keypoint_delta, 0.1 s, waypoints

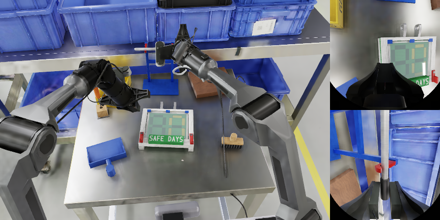R 50 550 778, 1 53 85, 0 -85 53, 14. L -106 640 579, 32 91 26, 95 -31 -10, 0. Camera 736, -1 75 67, 100 2 0

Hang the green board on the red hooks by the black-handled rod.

R499501499504488507504511493 L499499502502500498502501497
